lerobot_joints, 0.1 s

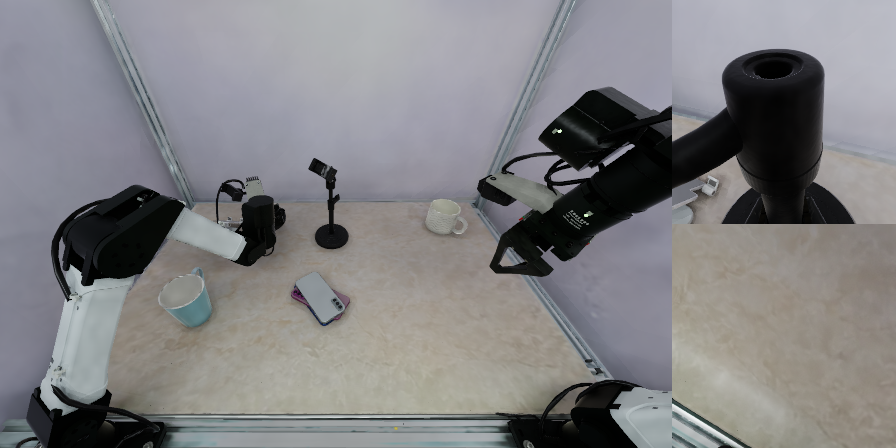R joints 30 70 89 -89 -2 -5, 194 -282 286, 28 20 -94, 58 -81 0, 91. L joints -29 128 72 47 -44 -13, 547 227 131, 96 25 -13, 27 -96 10, 16. Camera -84 1 575, 77 0 -64, 0 -100 0
{"right_j1.pos": 30.5, "right_j2.pos": 70.4, "right_j3.pos": 89.4, "right_j4.pos": -88.8, "right_j5.pos": -1.5, "right_j6.pos": -5.3, "right_grip.pos": 99, "left_j1.pos": -29.2, "left_j2.pos": 127.9, "left_j3.pos": 71.6, "left_j4.pos": 46.7, "left_j5.pos": -44.2, "left_j6.pos": -12.7, "left_grip.pos": 17}

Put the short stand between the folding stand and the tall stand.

{"right_j1.pos": 30.5, "right_j2.pos": 70.4, "right_j3.pos": 89.4, "right_j4.pos": -88.8, "right_j5.pos": -1.5, "right_j6.pos": -5.3, "right_grip.pos": 100, "left_j1.pos": -29.2, "left_j2.pos": 130.3, "left_j3.pos": 69.9, "left_j4.pos": 47.4, "left_j5.pos": -41.1, "left_j6.pos": -12.1, "left_grip.pos": 0}
